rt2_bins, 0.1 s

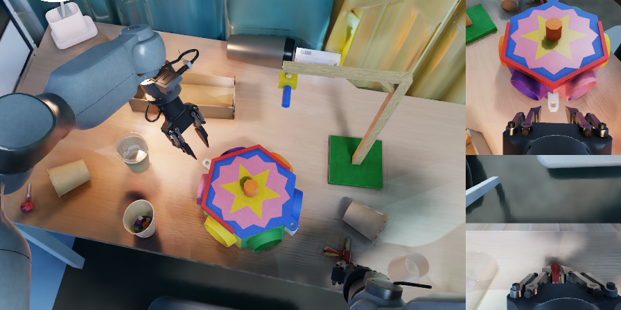R 375 -229 15, 47 0 -88, 0 100 0, 16. L 556 144 100, -26 -44 -86, -86 51 0, 42. Camera 120 -13 1089, 40 7 -91, 18 -98 0

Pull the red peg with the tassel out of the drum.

0 128 128 128 128 128 128 176 128 128 128 128 128 128 135
